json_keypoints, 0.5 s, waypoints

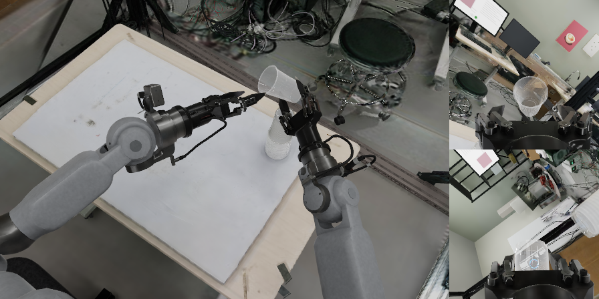R 688 241 291, 68 73 5, -39 42 -82, 55. L 599 293 324, 91 -40 -14, -22 -73 65, 88. Camera 92 27 1004, 44 29 -85, 56 -83 0
{"right": {"points": [606.1, 153.3, 285.2, 702.5, 225.2, 321.9, 673.6, 256.4, 260.3]}, "left": {"points": [490.3, 340.5, 341.0, 587.1, 253.5, 359.0, 611.0, 332.1, 289.6]}}

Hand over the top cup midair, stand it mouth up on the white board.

{"right": {"points": [605.9, 153.8, 285.8, 701.8, 226.3, 321.7, 673.6, 256.6, 261.7]}, "left": {"points": [547.6, 315.0, 333.5, 644.4, 227.9, 352.5, 668.5, 306.2, 282.4]}}
